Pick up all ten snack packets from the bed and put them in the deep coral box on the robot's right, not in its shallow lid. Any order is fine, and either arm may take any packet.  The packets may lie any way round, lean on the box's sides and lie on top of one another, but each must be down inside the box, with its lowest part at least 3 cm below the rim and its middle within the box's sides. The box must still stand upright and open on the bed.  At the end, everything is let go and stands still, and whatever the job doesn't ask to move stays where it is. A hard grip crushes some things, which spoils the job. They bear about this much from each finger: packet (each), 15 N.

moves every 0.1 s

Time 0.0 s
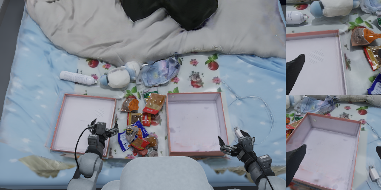C568 R595774311477559578595498530101e585737166 L458811337512558580599497488100e431756191

R510509510498500500500 L512503495493499501494
R519517520496499499500 L524507489486498501495
R530526532494499498500e556511535 L541503488482497500488
R536531537492499498500e563507543 L546504486478496501490e427497584
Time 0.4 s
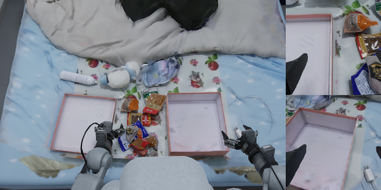C568 R603781320477564573595498532101e599740176 L467814333507573567600494495092e429759200

R539534539491499499500 L551507483475500503485e426494611
R539534540492500499500 L554512476471500504489e453496622
R533529534494500499500 L549513474471500505488e483500608
R528525528495499499500e536492535 L542511477474500506492e506504589
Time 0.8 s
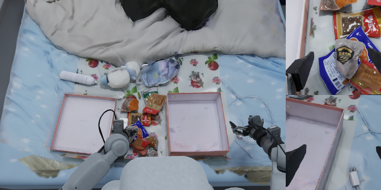C568 R616792334477571566594500533101e616743193 L484817326505591541600494501076e415759231

R516515515497500500500e525490519 L525504489485501504495e510503554
R508507505 L511498503497502501500
R499502500 L498501501
hold
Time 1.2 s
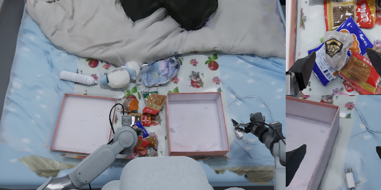C568 R619795336477572565594500533101e622740197 L489817325504594533600496500073e417759242

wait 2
L499513501
L498526502500499500500
L497534500e490493509
L498535498e488490514
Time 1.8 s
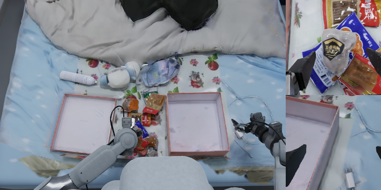C568 R619795336477572565594500533101e622740197 L489826326504594534600496501073e415758244

L497527500
L498522500
L499516500500500501495e494493513
L500513499500500500495e492491516
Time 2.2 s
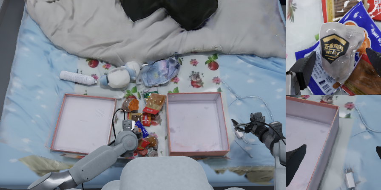C568 R619795336477572565594500533101e622740197 L488834326503594533600496501071e413756247

L500506501501500500492
L499502500500500501492
L501500500500500500492
L502499501500500500492
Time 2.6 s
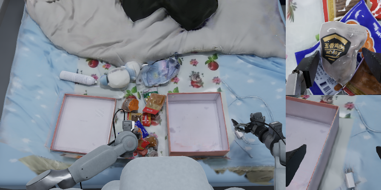C568 R619795336477572565594500533101e622740197 L488836326502594533600497501061e412755249

L502500501500500499492
L502500500500500499492
L501499500500500500492
L500499500500500500492
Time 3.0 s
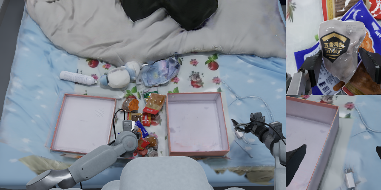C568 R619795336477572565594500533101e622740197 L488836326503594533600497501053e412755249

L501500500500500500492
L501500500500500500492
L500500500500500500492
L500500500500500500495
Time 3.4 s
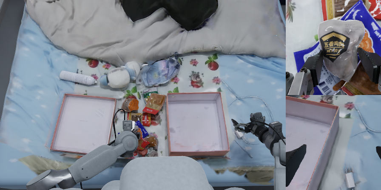C568 R619795336477572565594500533101e622740197 L488835326503594533600497501050e412755249

L500500500500500500495
L500500500500500500506
L500483500
L500466500
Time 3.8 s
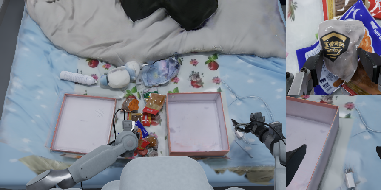C568 R619795336477572565594500533101e622740197 L488832325502595532600497501050e412754250

L505447505501502499500
L509438507502504499500e489483526
L525440513503509499500e496483540
L537448517504515500500
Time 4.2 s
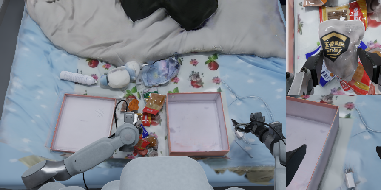C568 R619795336477572565594500533101e622740197 L494811327506594533600496492050e410750260

L553467519503520500500
L559481521503522500500e523490548
L561493521503522499500e520478556
L558498523503523500500
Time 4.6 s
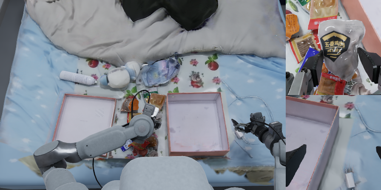C568 R619795336477572565594500533101e622740197 L518804334519593533592495462050e419744279

L557501523503523501500
L557500524504523501500
L555500525504523501500e533442561
L554501525503523501500e540441554
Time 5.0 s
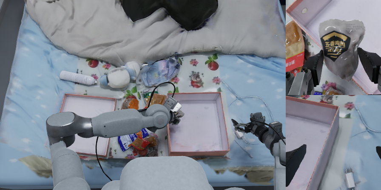C568 R619795336477572565594500533101e622740197 L542804340531591527574494434050e431727301

L551509528504521501500
L549517527504520500500
L534540518501514501500e544488515
L519555515501509501500e540498507
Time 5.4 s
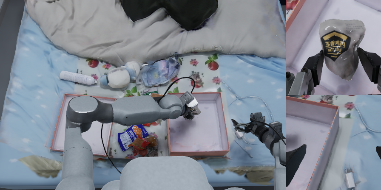C568 R619795336477572565594500533101e622740197 L561813348539590521555495417049e448718311

L503559509501504502500
L495555505
L496542501
L497533500
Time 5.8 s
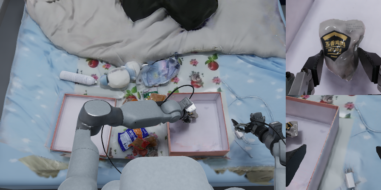C568 R619795336477572565594500533101e622740197 L561831350539590520553496415049e456723310

L498523501
L498519500
L499511500500500500517
L500506500500500500517
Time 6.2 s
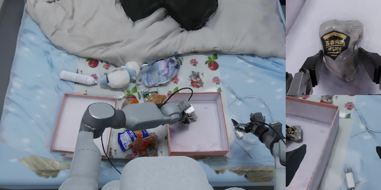C568 R619795336477572565594500533101e622740197 L561837350538590520554496416057e459726309

L500502500500500500513
Le503497502
Le502496502
hold
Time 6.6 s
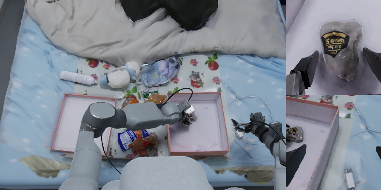C568 R619795336477572565594500533101e622740197 L561838350538590520553496416065e459725309

hold
hold
L500483500
L500466500
R483504497497504498500 L497446501
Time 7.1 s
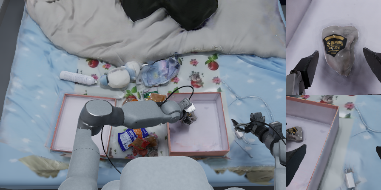C568 R619795336479573565595500531101e623739197 L560829349538590520554496416065e455721311

R466507494494509497500e523471497 L494437500
R439506491492511498500e547448510 L482437497502500497500
R433514483488513495500e551452531 L472440494503501496500
R420519477485514496494e536480550 L455455490502501496500e442460497
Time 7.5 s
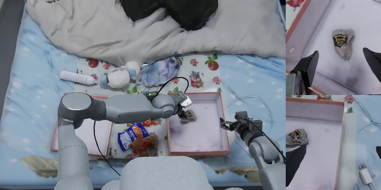C568 R604797336492579561599499515100e632731202 L551806349541588523554497416065e438710312

R413520475484516496494e517511565 L449463488503501494500e440458491
R410517475483517496493e492542574 L439475487504500495500
R407517474482518496500e462570576 L436482484503501495500
R402514475482518497500e434585575 L438483483502501495500
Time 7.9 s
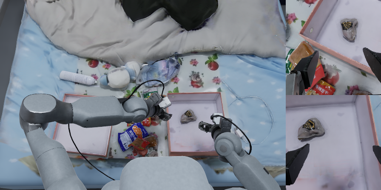C568 R585803330505586550600497496094e633738217 L531797345548584527553497415065e416698306

R400512477483517498500e497488672 L437483486503500495500
R420504487488510499500e516458659 L463490490501500496500
R442509481485513494500e508408695 L462491490501499496500
R449518473482517491500e472386705 L452485489503500495500
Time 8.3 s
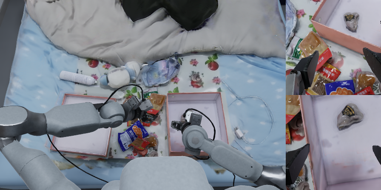C568 R553804328502592540599504486093e629742252 L514791341554579529552496414065e398692292

R450522473481521489495e441397687 L433486489503499495500
R455524477481524486495e416409664 L436486487502500494500
R460523486484524484500e404429630 L435489488502499495500
R459519499489521486500e404455587 L435491489503498495500e471497430
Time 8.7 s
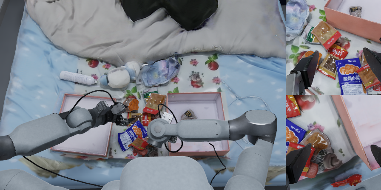C568 R524813316513599511592492461089e604722302 L484785336560573533551497414065e380686264

R451515509495513494500 L435495489503498495500e477500432
R444520497493512501500 L433498489502498495500
R447518491493510502500 L432500491502498495500
R454516492494509502500 L431502491503498495500
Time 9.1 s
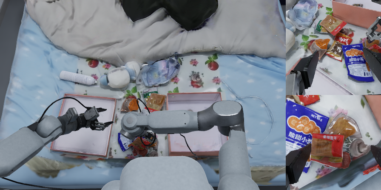C568 R504819315515599501585487449089e580724311 L460784331566566536550496414065e374686241

R476509496496505501500 L439503492502498497500
R491504498 L447504492501498498500
Re498495503 L472502497
R498500499e498495503 L487503499
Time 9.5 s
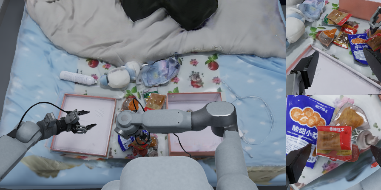C568 R500820314515599497583486447089e576725310 L443785329567564538552497415065e373685232

R499499502
R498499501
hold
hold
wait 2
